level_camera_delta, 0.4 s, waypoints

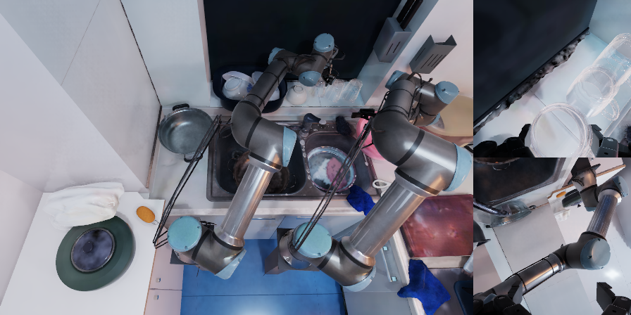R 486 761 589, -99 -5 -12, 13 -39 -91, 87. L 439 884 936, 30 91 29, 72 -2 -70, 68. Camera 1004, 1 87 48, 100 -1 0

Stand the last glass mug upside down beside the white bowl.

R500500500500500500501 L505532504502502501459
